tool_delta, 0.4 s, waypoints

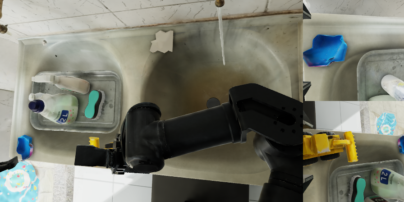R -347 701 -84, -58 81 -1, 8 7 99, 75. L -865 774 -124, 5 93 36, 100 -1 -9, 96. Camera 1077, -32 94 10, 95 32 0

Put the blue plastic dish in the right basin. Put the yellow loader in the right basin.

R502489499501499489501 L497499497502501501501
